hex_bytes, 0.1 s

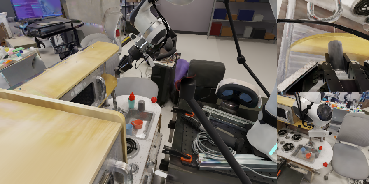R -110 383 848, -70 69 -17, 21 -2 -98, 27. Camera 747, 0 52 86, 100 0 0

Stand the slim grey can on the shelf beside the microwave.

7ED7FF8377F38007FEFFF
